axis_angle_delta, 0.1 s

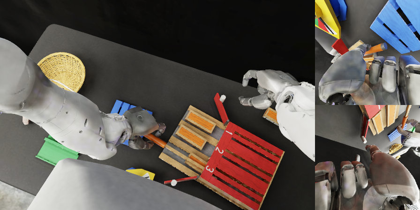R 576 -147 143, 0 35 -94, -100 0 -1, 36, tips -46 -74 196, -43 -119 194, -21 -78 98, -2 -81 93, 17 -87 81. L 379 64 34, -8 -26 -96, 98 -19 -3, 15, tips -41 87 192, -41 111 191, -19 78 100, 0 81 94, 19 84 83. Camera 197 -11 842, 34 12 -93, 34 -94 0

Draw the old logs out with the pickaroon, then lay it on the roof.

right position: 0.0 0.0 0.0; gripper: 3.8; thumb: 0.0 0.0 0.0; index: 0.0 0.1 0.0
left position: 0.2 1.1 0.0; rotation: -0.07 -0.38 -0.92 0.1; gripper: 0.0; thumb: 0.0 0.0 0.0; index: 0.0 0.0 0.0
